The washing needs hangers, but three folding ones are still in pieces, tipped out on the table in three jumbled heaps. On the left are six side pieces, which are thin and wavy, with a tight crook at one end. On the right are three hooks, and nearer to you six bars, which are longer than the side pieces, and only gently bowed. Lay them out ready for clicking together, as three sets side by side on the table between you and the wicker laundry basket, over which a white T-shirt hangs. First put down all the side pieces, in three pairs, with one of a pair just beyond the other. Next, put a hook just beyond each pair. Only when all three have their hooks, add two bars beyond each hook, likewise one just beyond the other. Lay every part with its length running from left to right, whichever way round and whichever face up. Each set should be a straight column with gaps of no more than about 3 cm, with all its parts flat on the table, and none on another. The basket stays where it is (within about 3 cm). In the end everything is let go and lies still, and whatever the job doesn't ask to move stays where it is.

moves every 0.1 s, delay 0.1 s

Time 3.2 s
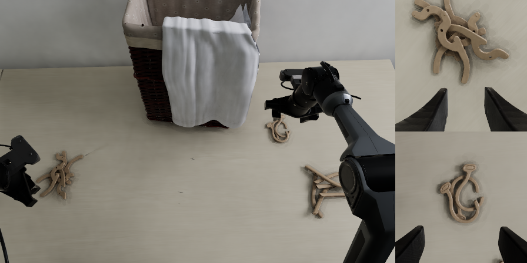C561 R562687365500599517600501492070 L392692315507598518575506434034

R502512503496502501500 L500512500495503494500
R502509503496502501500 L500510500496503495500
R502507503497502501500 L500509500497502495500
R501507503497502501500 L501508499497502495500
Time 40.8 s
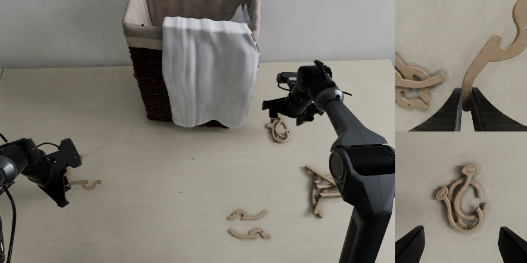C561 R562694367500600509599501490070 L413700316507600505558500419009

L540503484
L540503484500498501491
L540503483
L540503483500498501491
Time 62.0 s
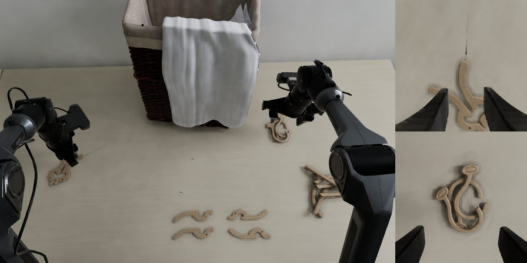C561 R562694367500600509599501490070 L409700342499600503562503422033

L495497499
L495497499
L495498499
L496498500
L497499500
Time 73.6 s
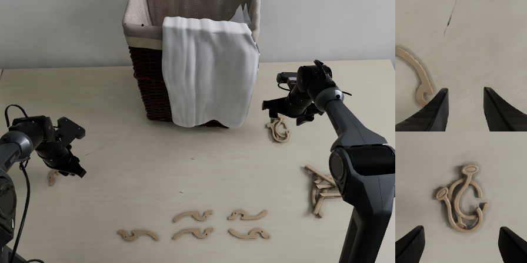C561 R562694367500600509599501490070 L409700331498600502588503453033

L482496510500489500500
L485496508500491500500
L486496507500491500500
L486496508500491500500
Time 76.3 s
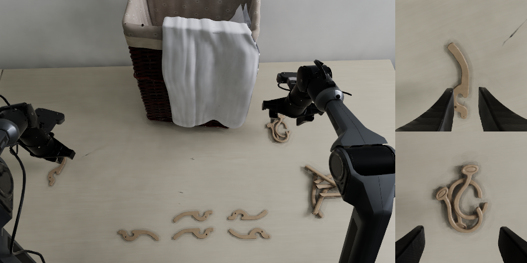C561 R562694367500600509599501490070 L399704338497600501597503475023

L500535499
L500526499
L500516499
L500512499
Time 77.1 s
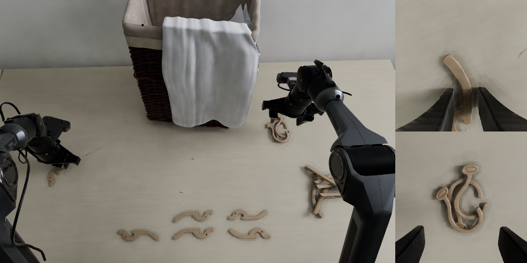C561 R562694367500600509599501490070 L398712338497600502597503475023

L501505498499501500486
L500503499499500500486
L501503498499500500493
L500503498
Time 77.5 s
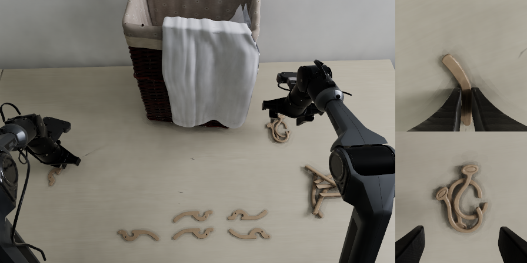C561 R562694367500600509599501490070 L398713338498600502597503475010

L500503499499500500490
L500503499499500500490
L500490498499500500492
L501477498499500500492
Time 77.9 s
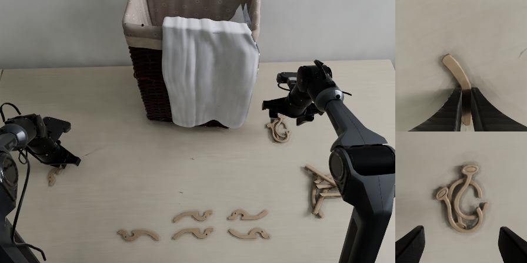C561 R562694367500600509599501490070 L398713338498600502597503475009

L501466498500500500492
L500457500
L500465503
L500477503
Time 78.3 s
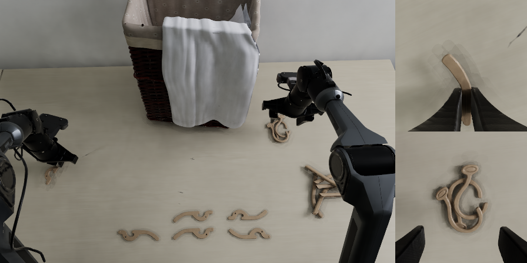C561 R562694367500600509599501490070 L399706337498600500597502475009

L500486502
L500489502
L500489503
L500491503
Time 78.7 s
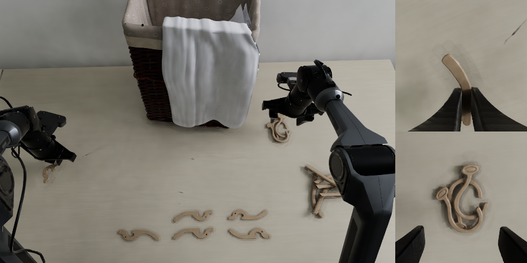C561 R562694367500600509599501490070 L399703337498600500597502475009

L500494502
L500497501
hold
hold
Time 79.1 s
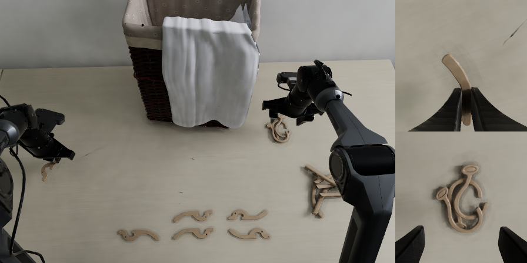C561 R562694367500600509599501490070 L398701337497600502597503475009

hold
L512501492500507500492
L523502484500514500492
L532503478500519500492
L537504477500521500492
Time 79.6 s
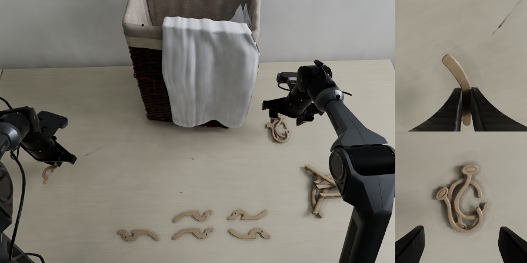C561 R562694367500600509599501490070 L402701334498600501595502468009

L538504478501521501492
L537503478501521501492
L537504477501521500492
L536504477501521500492
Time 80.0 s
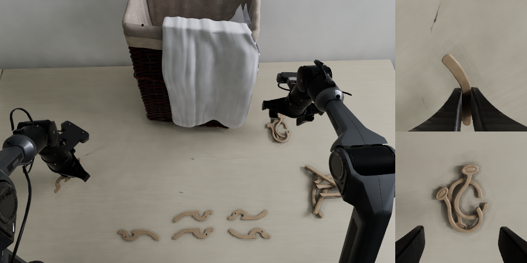C561 R562694367500600509599501490070 L415701326498600501585502447009

L536504477501521500492
L537504477501521500492
L537503477501521500492
L537503476500521500492
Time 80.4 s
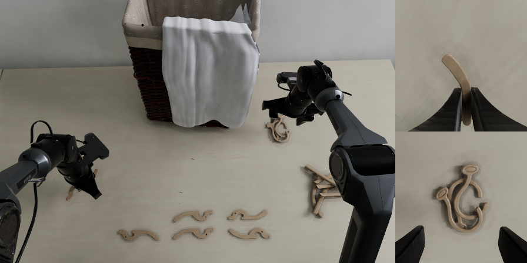C561 R562694367500600509599501490070 L426701319498600502570503429009

L536504476500521500492
L536504476500520500492
L536504475501520500492
L536504475501520500492
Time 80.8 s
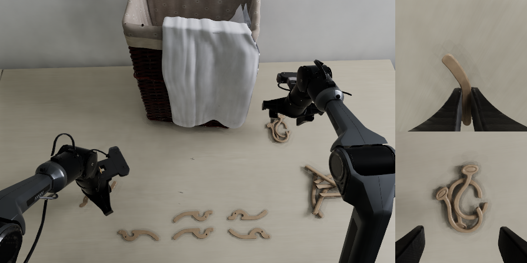C561 R562694367500600509599501490070 L439702311499600502552502415009

L536504475501521500492
L536504475501520500492
L536506475500520500492
L534507476500519500492
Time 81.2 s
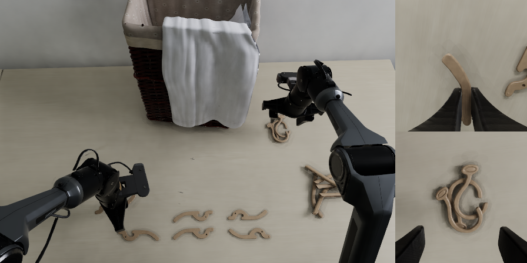C561 R562694367500600509599501490070 L451702303499600503530503405009

L523507483500513500492
L518512486500510500492
L515516487500508501492
L515519487499508501492
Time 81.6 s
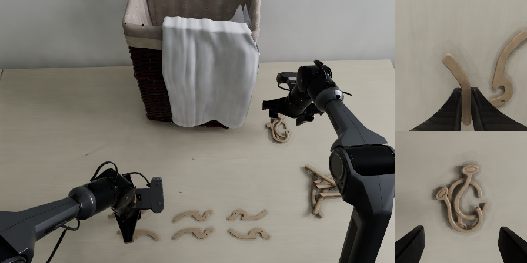C561 R562694367500600509599501490070 L460704298501600504513504401009

L510516489499506501492
L505516493499503501492
L501517495
L500517497
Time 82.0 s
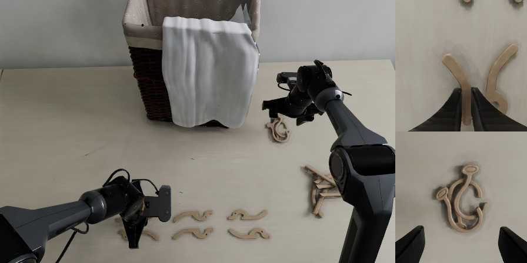C561 R562694367500600509599501490070 L463707296501600504508504400009

L499516497
L499515497
L498514496
L498513496
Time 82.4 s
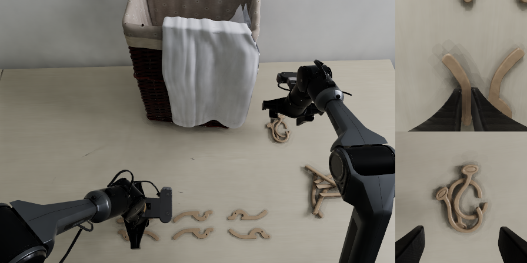C561 R562694367500600509599501490070 L463710297501600504508504400009

L498512496
L498510497
L498508496
L498507496
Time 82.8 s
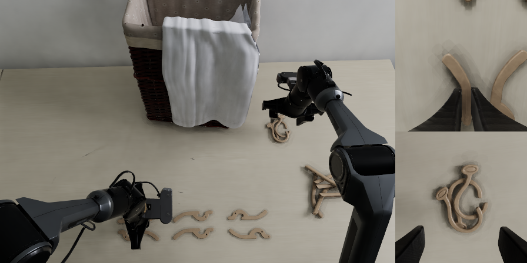C561 R562694367500600509599501490070 L463712297501600504508504400009

L498507496
L498506496499500501514
L498504497499500501508
L499502498500500501505
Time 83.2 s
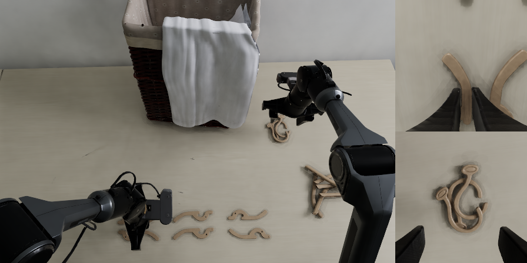C561 R562694367500600509599501490070 L463713296500600503508503400018

hold
hold
hold
hold
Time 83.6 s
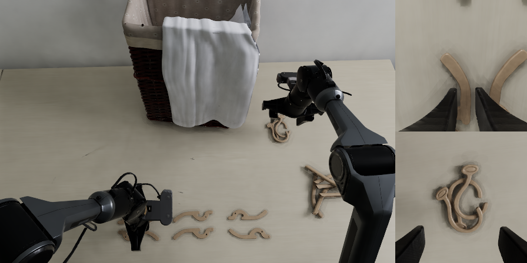C561 R562694367500600509599501490070 L463713296500600504508504400017

R501501499499506500464 L498486499
R501502498499512501464 L497471499
R501502497499514501478 L497466499
R501503496499516501500 L488463501500498500500
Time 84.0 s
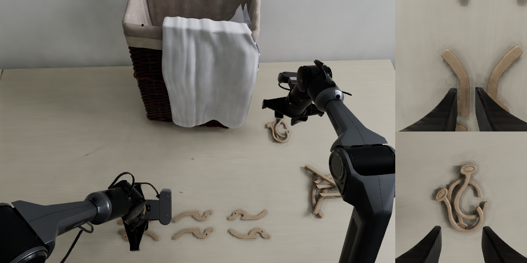C561 R562694367500600509598502483036 L462709296500600504508504400017

R502503494498518501500 L480462503500496499500
R502503494498516501500 L479467503500496499500
R502503494498517501500 L473472504500494499540
R502503493498518501500 L468476504500493499540
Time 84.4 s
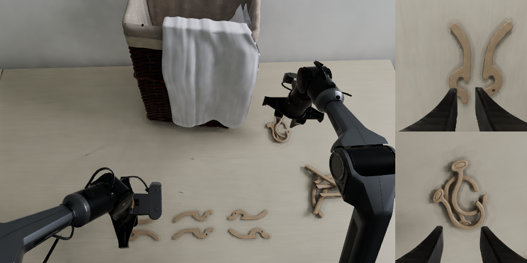C561 R563695366500600507593503464034 L456698296499600504513504401030

R502503494499516501500 L469479503500493499540
R502503494499517501500 L465484501499493499530
R503503495499517501500 L462487501499492500517
R503503496499516500500 L465489501499493499506
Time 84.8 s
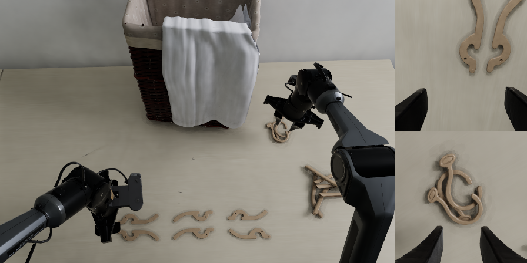C561 R563695365500600505586503449034 L446693298499600505520505402076

R503502496500517500500 L464490501499493499500
R503503496500518500500 L461491501500493499500
R503503497500516500500 L465492500500493499500
R503503497500517500500 L464492500500493500500
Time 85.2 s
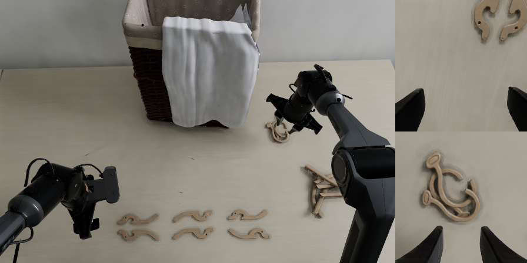C561 R563696363500600504574502433034 L433691299498600505529505405079

R503503496499517500500 L462491501499492500500
R503503497500516500500 L465491501500493499500
R503503496500517500500 L464490503500493499500
R503503495499518500500 L461489505501493499500
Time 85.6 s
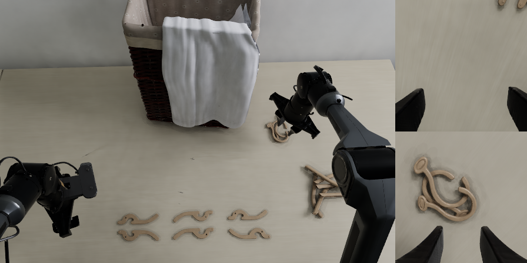C561 R564696362500600503561502421034 L421690299497600503538504408079

R503503496499516500500 L466490504501493499500
R503503496499516499500 L465491504500493499500
R503503496499516499500 L466492503499493499500
R503503495499516499500 L467493503499493499500
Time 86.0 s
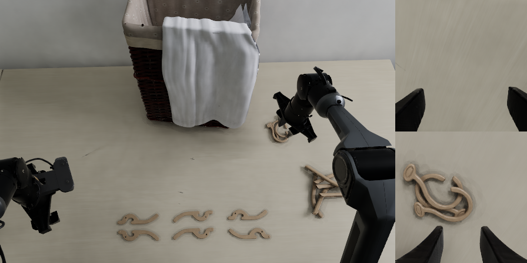C561 R564697362501600502546501411034 L408688300496600504546505412079

R503503496500510499500 L478494502500496499500
R503503496500508499500 L482495501500497499500
R502502497500507499500 L484495501500497499500
R502502498500507499500 L484495502499497498500
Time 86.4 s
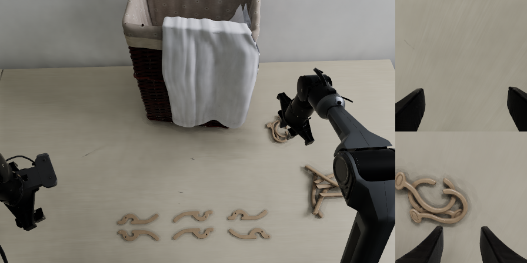C561 R565697360501600501534500406034 L400687301496600504551506414079

R502502498500507499500 L486495502499497498500
R502502498500506499500 L489495501500497498500
R502502498500505499500 L491496501
R502502498500504499500 L492496501500498499500
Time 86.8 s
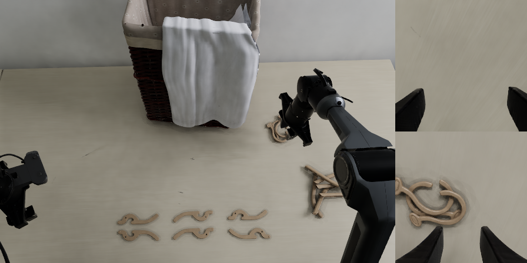C561 R565697360501600500526500403034 L395686302496600503554505416079

R502502498500503499500 L492496501
R502502498500503499500 L492496501500498499500
R502502499 L494496500
R502502499 L496496500
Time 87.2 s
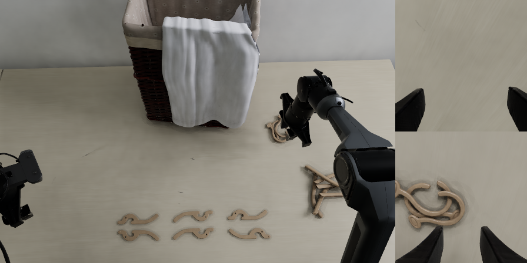C561 R565697360501600500523500403034 L393686302496600504556505417079

R501502499 L499497499
R501502499 L500497499
L500497499
L500497499
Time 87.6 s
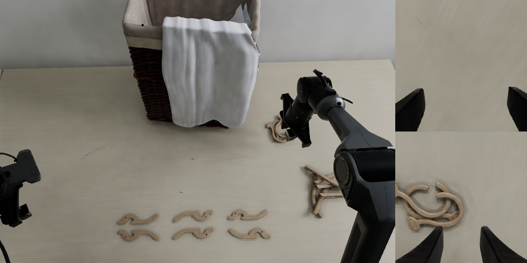C561 R566698360502600500522499402034 L392686302496600503556505417079

L500497500
L500498501
hold
hold
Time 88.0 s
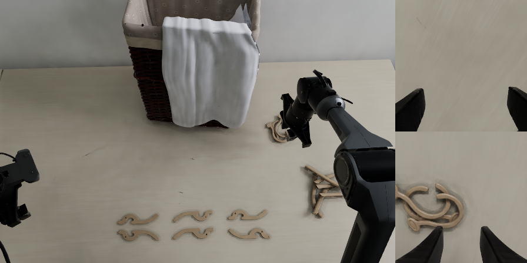C561 R566698360502600500522500402034 L392685302497600503556505417079

hold
hold
R500510501500501500481
R499520502500501500481
R499529502500501500490
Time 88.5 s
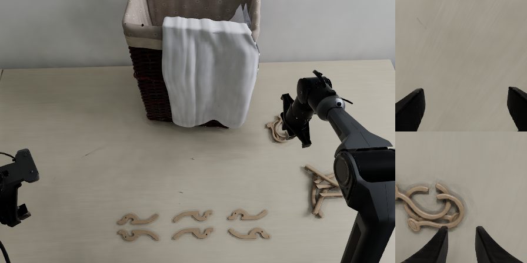C561 R566699360502600501521500402021 L392685302497600503556505417079

R499535501
R499528500
R499519500
R499512500
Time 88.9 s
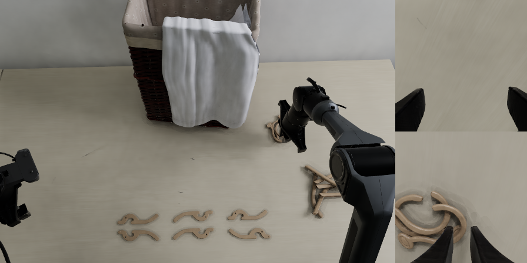C561 R566707360502600501521501402016 L392685302497600503556505417079

R499509499
R499509499
R499510498
R499510499
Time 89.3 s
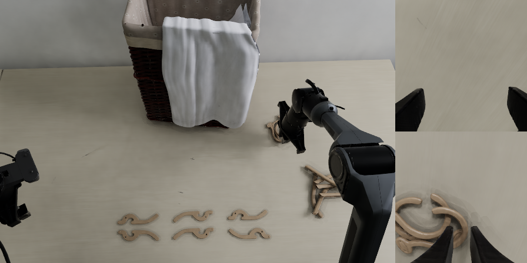C561 R566709361502600502520501402016 L392685302497600503556505417079

R499510499
R499510499
R499509498
R499509498
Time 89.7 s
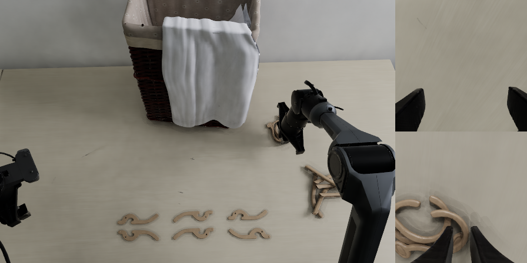C561 R566710361502600502520501402016 L392685302497600503556505417079

R499509498
R499507499
R499506498
R499505498498499500493
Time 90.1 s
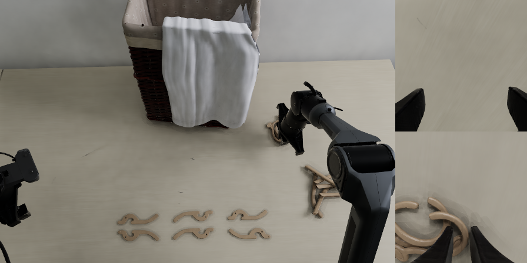C561 R566711361502600501520501402016 L392685302497600503556505417079

R499504498498499500493
R499504498
R500503499
R499503500499500500492
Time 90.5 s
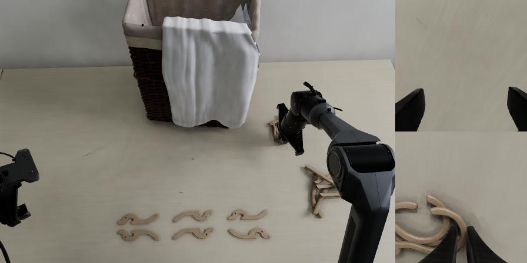C561 R566711360502600501520501402008 L392685302497600503556505417079

R499502500499500500492
R500489499499500500493
R500477498499500500493
R500466498500500500493
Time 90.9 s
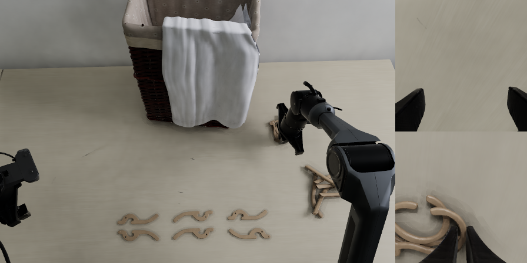C561 R566711360502600500520500402007 L392685302497600503556505417079

R500457500
R500464502
R499476502
R499487501
